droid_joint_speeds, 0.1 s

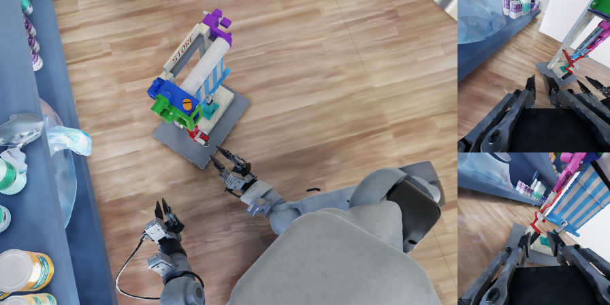R joints -74 58 -23 82 -2 6 55, 395 -191 156, 98 -5 -19, 7 -82 56, 35. L joints 80 -62 6 -103 -39 3 -15, 396 27 197, 78 -42 -46, -27 -90 35, 17. Camera 116 44 1433, 19 -20 -96, -72 -69 0

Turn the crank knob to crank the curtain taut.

[0.01, 0.01, 0.08, -0.19, 0.41, 0.67, -0.30, 0.65, 0.00, 0.00, 0.00, 0.00, 0.00, 0.00, 0.00, 0.84]
